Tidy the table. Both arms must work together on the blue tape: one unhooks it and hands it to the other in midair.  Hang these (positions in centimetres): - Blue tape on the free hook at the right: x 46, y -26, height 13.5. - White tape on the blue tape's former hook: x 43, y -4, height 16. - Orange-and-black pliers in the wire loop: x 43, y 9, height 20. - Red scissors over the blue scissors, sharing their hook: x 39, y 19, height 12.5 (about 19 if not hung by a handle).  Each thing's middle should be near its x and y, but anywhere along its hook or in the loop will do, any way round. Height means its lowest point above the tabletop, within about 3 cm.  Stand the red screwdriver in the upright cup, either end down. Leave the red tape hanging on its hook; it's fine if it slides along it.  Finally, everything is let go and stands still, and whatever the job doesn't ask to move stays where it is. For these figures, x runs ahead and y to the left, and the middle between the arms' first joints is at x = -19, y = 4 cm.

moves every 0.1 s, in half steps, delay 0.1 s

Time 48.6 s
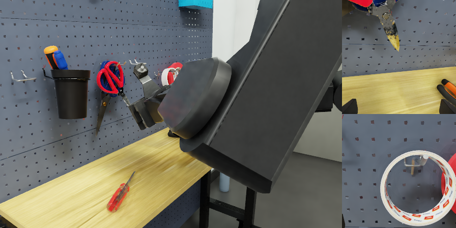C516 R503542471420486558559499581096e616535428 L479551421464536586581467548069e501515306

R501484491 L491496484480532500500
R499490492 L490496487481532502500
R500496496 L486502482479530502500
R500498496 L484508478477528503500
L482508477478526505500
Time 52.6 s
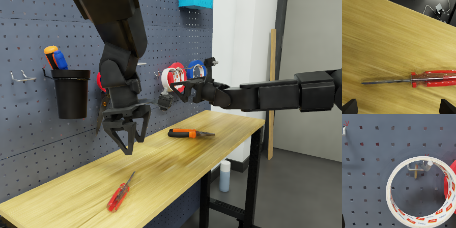C516 R503540470420485558559499581096e616535430 L475564387516599495467501406069e468462338

L494504485500540500500
L493504483499538503500
L494502485499538503500
L494502485500538500500
L490502487500538500500e498504486
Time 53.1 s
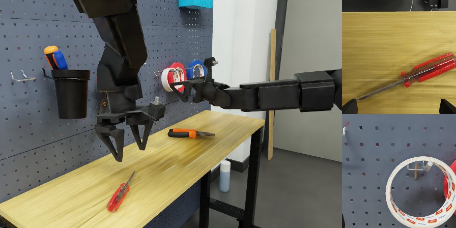C516 R503540470420485558559499581096e616535430 L474566382513599490435501424069e467459340

L489504485498538501500e500512480
L501512487502532495500
L491518478500534500500
L485516476496532502500
L479516481497534503500e501518482
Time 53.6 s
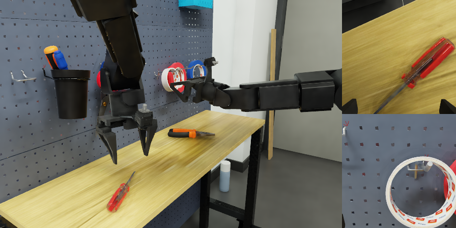C516 R503540470420485558559499581096e616535430 L474569380509599487411502454069e467460339

L478516490499534503500e502524480
L490522491501528497500
L480520485499534503500
L481520486498534501500e502518490
L481518491499532503500e503522486
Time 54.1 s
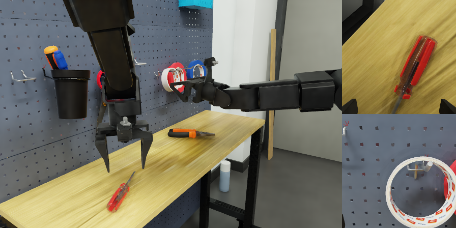C516 R503540470420485558559499581096e616535430 L470573378501599483400500491069e468464338

L493514499502512499500
L484508494499514503500
L482510494501520502500e503516486
L484512494499522503500e504520483
L491516493502518499500
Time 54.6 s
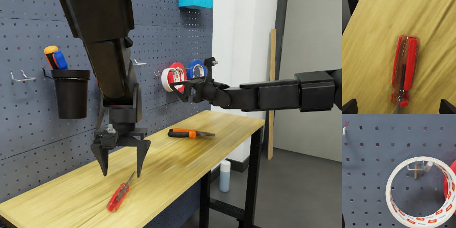C516 R503540470420485558559499581096e616535430 L470576378498599485401500512069e468467337

L483512490500520500500
L482506493499512503500
L485502496e501506493
L491498499e502506488
L497500503
